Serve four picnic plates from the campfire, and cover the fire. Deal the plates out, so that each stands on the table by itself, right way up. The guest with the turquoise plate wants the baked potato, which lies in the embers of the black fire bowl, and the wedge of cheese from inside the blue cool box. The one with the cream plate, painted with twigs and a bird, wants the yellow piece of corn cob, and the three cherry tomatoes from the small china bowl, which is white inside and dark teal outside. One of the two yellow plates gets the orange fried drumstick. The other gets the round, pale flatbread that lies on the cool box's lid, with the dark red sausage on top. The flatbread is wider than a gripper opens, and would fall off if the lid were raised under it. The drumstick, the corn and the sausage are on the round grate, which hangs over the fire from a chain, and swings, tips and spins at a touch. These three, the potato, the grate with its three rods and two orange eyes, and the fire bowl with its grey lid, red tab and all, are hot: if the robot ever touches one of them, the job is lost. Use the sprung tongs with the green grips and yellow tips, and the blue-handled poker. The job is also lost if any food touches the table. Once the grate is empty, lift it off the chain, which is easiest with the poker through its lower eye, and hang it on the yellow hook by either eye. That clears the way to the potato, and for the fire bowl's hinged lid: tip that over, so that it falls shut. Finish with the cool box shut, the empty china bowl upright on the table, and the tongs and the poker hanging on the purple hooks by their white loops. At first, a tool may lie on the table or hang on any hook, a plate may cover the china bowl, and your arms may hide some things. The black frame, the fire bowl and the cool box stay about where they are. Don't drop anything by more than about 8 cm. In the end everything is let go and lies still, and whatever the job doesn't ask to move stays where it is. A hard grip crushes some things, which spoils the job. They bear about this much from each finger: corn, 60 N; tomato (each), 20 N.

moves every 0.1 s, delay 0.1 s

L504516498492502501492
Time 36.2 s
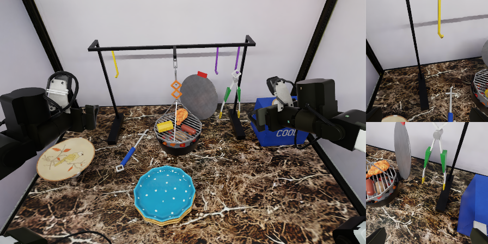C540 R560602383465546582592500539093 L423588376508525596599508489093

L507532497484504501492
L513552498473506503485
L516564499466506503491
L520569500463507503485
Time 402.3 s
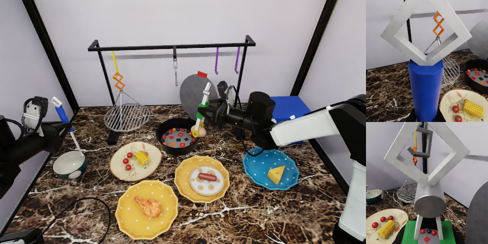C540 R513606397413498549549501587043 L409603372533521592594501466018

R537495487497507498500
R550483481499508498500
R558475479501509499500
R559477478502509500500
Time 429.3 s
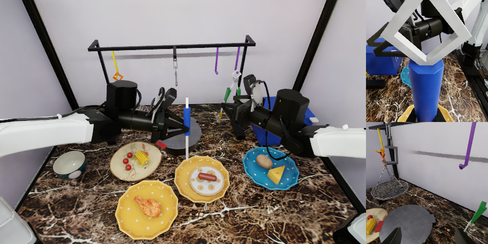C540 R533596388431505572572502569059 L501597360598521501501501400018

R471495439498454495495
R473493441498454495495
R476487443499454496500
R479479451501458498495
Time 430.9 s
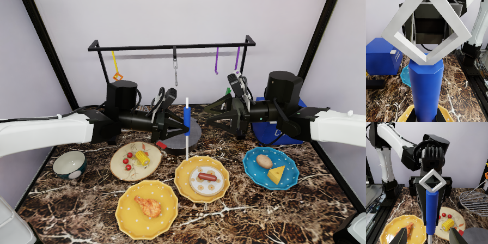C540 R512585359400506499498499600047 L501597360598521501501501400018

R499503503
R500503502
hold
hold
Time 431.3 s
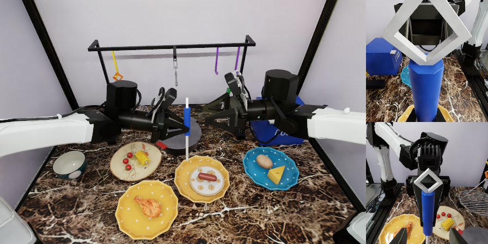C540 R511586360400507498498500600047 L501597360598521501501501400018

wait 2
R493499499
R486499498
R481500498500500501500
R477500497
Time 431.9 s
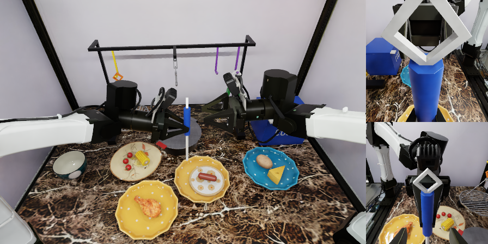C540 R510586360400508497497500600047 L501597360598521501501501400018

R479499499
R481495501501502503500
R487493502502502503500
R489492502502502503500
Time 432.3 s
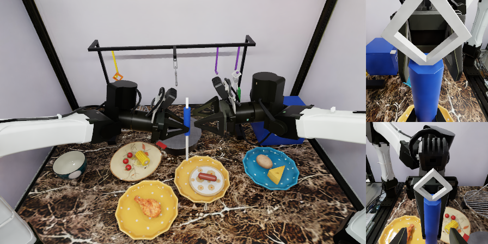C540 R504588359400509496496501600047 L501597360598521501501501400018

R489492501501502503500
R488492501501502503500
R491494500501502503500
R491494501501502503500
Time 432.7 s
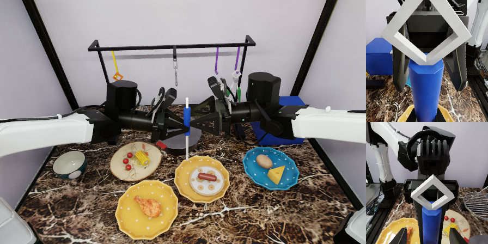C540 R501588359400508497496500600047 L501597360598521501501501400018

R491494501501502503500
R489494500
R491493500
R494493500
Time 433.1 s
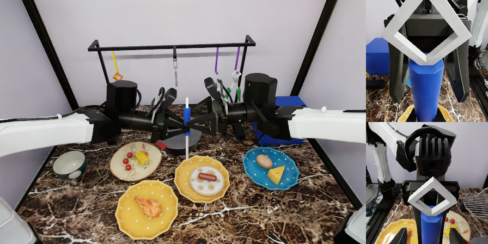C540 R499589359400508497497499600047 L501597360598521501501501400018

R496492501
R497492500
R497492500
R497492500
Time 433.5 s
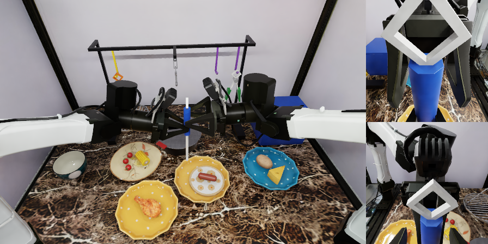C540 R498588359400508497497499600047 L501597360598521501501501400018

R497493500500500502494
R498495500500500502494
R499498500500500501488
R500501500500500500488
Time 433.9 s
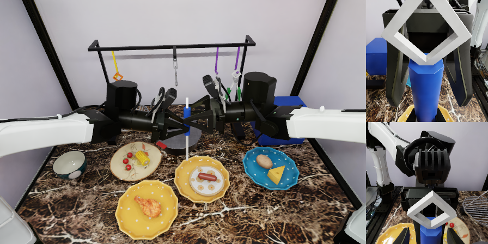C540 R498586359400506498498499600041 L501597360598521501501501400018

R500502500499500499488
R501503500499500499488
R501503500499500499488
R501503500499500499488
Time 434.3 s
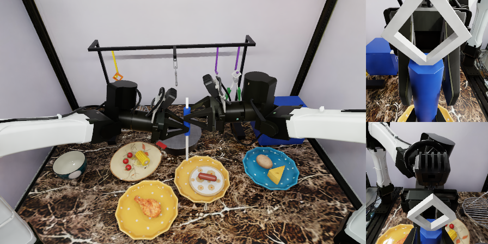C540 R498586359400505498498498600023 L501597360598521501501501400018

R501503499499500499489
R501503499499499499490
R500503499500499499494
R500503499500499499494
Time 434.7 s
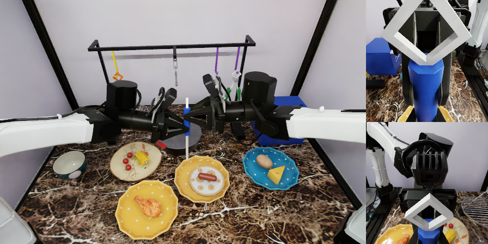C540 R498586359400505499499499600018 L501597360598521501501501400018

R500503499500500499494
R500503499499500499504
R500503499
R501503499
R500502499
R500503499
R500503499
R500502499
R501502499
R501502499
R500502499
R500502499
R501502499
R501502499
R501502500
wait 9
L500499500500500500529
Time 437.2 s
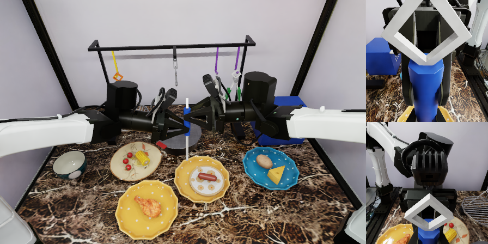C540 R498586359400506499499499600018 L501598360598521501501501400018

L500498500500500500529
L500498500500500500523
R499492501504500504500
R499489501506500505500
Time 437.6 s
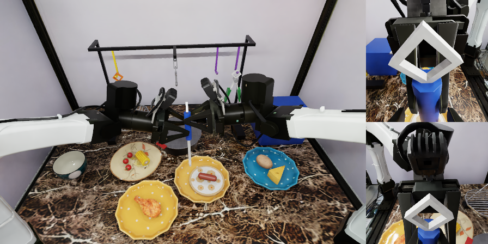C540 R498589359401511499499504600018 L501597360598521501501501400046

R499489501506500505500
R499489501506500505500 L493498500
R499489501505500504500 L486497500
R499492501503500503500 L479496500
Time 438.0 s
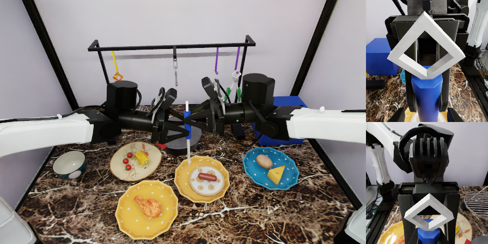C540 R498588359400508499499502600018 L501597360598521501501501400046

R500495500 L473495498
R500498500 L463498497
L459503495497501503500
L466507494496502503500
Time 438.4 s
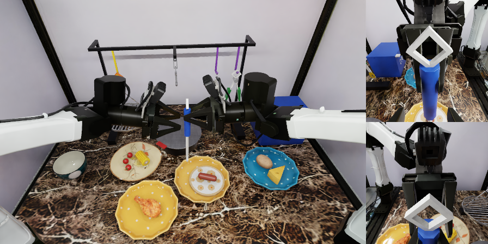C540 R498586359400506499499499600018 L493592361598519503502504400046

L470508493496503503500
L474510492495503503500
L474512493495503504500
L475511494495502503500
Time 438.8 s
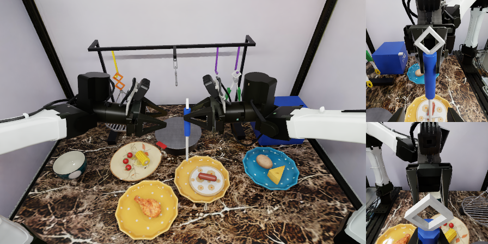C540 R498586359400506499499499600018 L485590361598519503502504400046

L480510493496503503500
L483510493496503502500
L486512493495502502500
L486511494495502502500
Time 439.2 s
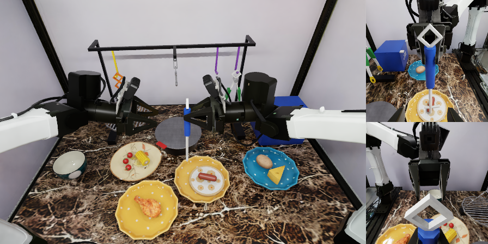C540 R498586359400506499499499600018 L479589361598519503502504400046

L487510494495502502500
L487510494496502502500
L489510495496502502500
L492509494496502502500
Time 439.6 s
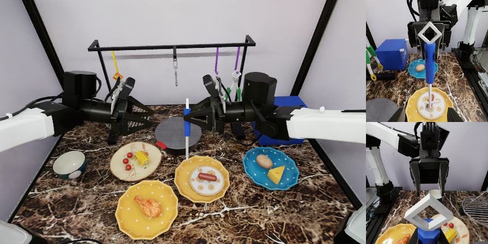C540 R498586359400506499499499600018 L476589361598520503502504400046

L494509494496502502500
L496509495496501502500
L496508495496501501500
L496507496496501501500
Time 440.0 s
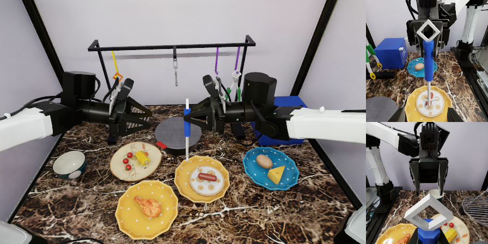C540 R498587359400506499499499600018 L475590360598520502501504400046

L496507496496501501500
L497508497496501501500
L498508497497501501500
L499506498
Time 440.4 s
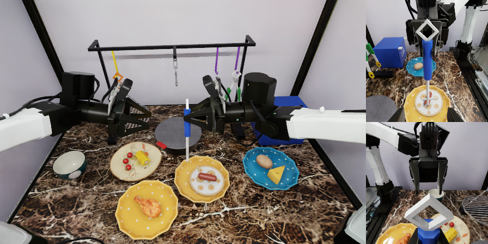C540 R498587359400506499499500600018 L475590360598521501501502400046

L500503499
hold
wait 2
R503498511500509501500 L492505502495493504500
R507497523500518501500 L485511504490486507500
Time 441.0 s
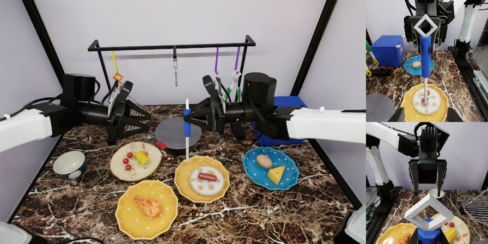C540 R498587359400506499499500600018 L474592359598521500500500400046

R514496533500527502500 L471516504486477511500
R520490540501534503500 L460518503483470514500
R525485542503537504500 L451520502482467515500
R528481544504538505500 L446521501481465516500
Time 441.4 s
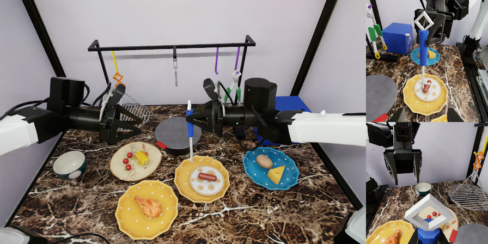C540 R501592366402511519519503598018 L466594358595529515518492402046

R530481545504538506500 L443525500480465516500
R531482545504538506500 L442527499480465517500
R532483545504538506500 L439528498480465517500
R533481544505539506500 L437528497480465517500
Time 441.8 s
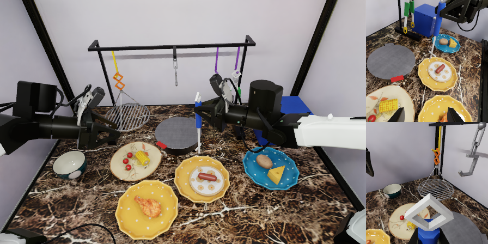C540 R508593378414512549550501587018 L450597356582544538548484414046

R534480543505538506500 L435526497480465516500
R534482542505538506500 L435522497482465516500
R534484543504538505500 L435517497483465515500
R532486544504539505500 L435511497485465515500
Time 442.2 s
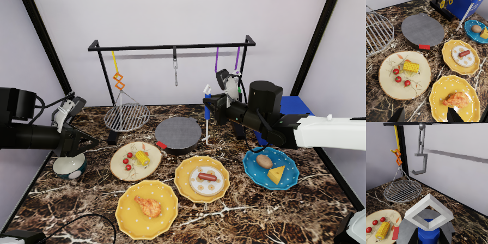C540 R516593388435512575575499566018 L432604354560562551575480437046

R530485543504539505500 L435508497486465515500
R529479541505539506500 L435508497486465516500
R528474538506538507500 L436507496486464516500
R527474535506537507500 L436507496486464516500
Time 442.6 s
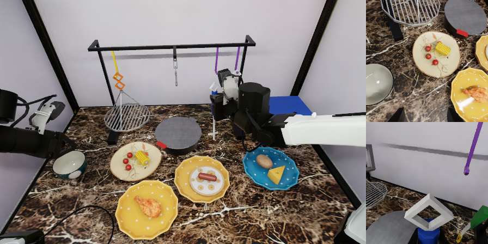C540 R524596400463514592593496538018 L414607353533575557593484467046

R521477533506532506500 L440506497487464515500
R515481530505527505500 L443504498488466515500
R507484530505517505500 L457502502491474511500
R501485531505509505500 L468497505495481509500
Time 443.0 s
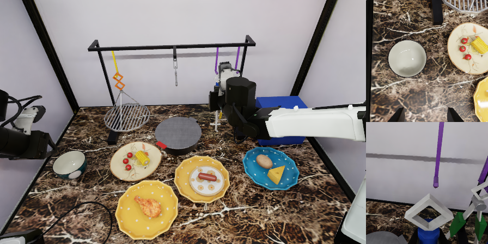C540 R528594409488510599599496512018 L400609351507584553600493497046

R501487528504505505500 L480495506498488506500
R502486527505504505500 L487493505500492505500
R503488523504504505500 L490492505501494504500
R502489519504503505500 L491492505501495503500
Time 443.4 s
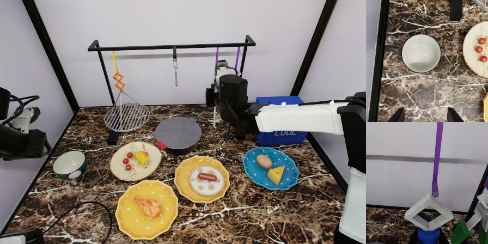C540 R528596416493510599600496507018 L396611351499587549600497507046

R501488514504502505500 L492492505502495503500
R500486510505502505500 L492492505502496503500
R500482508505502505500 L493493505501496503500
R500480507505502505500 L495496504501498502500
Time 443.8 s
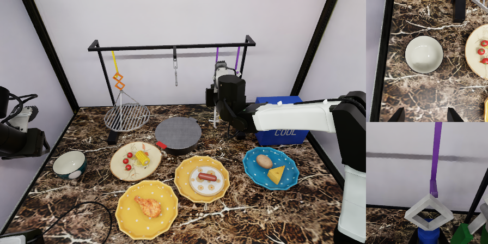C540 R528598418494511599600496506018 L394610352497587549600499509046

R500480506505502505500 L497498502
R500480506505502505500
R500483505505502505500
R502489504504502504500
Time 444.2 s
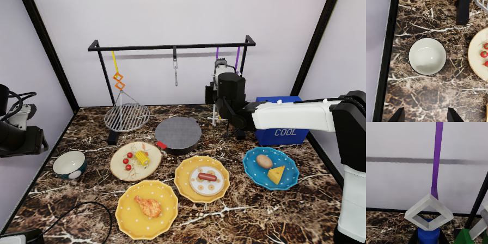C540 R527595419494509599600498506018 L393609352495587549599500511046

R503495502502501502500
R503499501
hold
hold
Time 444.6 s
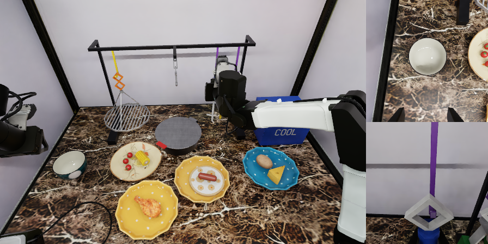C540 R528593420495506600600500505018 L393609352495587549599500511046

hold
hold
hold
hold
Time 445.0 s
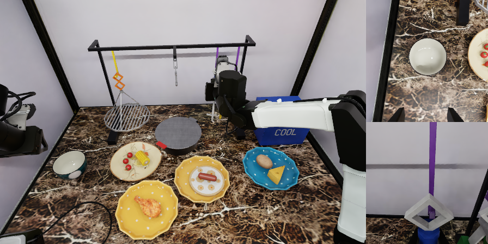C540 R528593420495506600600500505018 L393609352494586550599500511046

hold
R500503500
R500505501
R500505501
R500505501
R500505501
R500505501
R500505501
R500505501
R500505501
R501504500
R501504500
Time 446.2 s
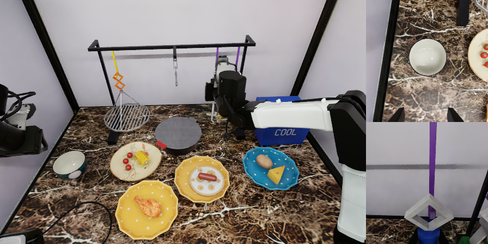C540 R528593421495506600600501505018 L393608352494586550599500511046

R500504500
R500503500
R500503499
R499503499
R499503499
